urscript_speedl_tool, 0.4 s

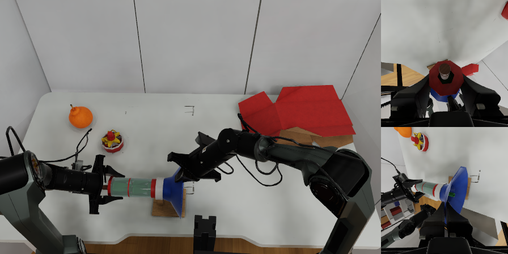R -30 822 464, -60 80 2, 80 60 -4, 2. L -212 889 471, 68 69 24, 4 -36 93, 56. Camera 980, 0 79 62, 100 0 0

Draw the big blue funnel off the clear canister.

speedl(in_tool([0.002, 0.000, 0.001, 0.00, 0.01, 0.00]), a=5) # right
rq_move(255) # right
speedl(in_tool([0.069, 0.000, -0.063, 0.00, 0.00, 0.00]), a=5) # left
rq_move(217) # left
